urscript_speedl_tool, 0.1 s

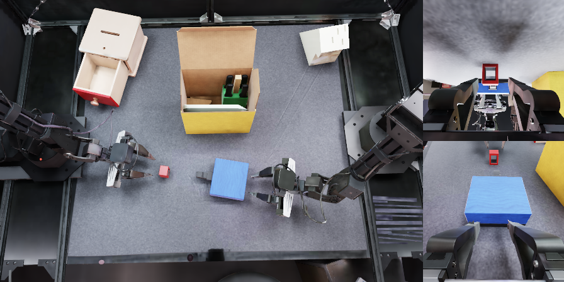R 108 968 160, -85 50 15, 16 -2 99, 40. L -183 971 214, 80 59 -11, 14 0 99, 43. Camera 1010, -1 96 29, 100 1 0

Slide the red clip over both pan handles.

speedl(in_tool([0.000, 0.000, 0.000, 0.00, 0.00, 0.00]), a=5) # right
rq_move(64) # right
speedl(in_tool([-0.005, 0.001, 0.049, -0.07, 0.02, -0.04]), a=5) # left
rq_move(53) # left
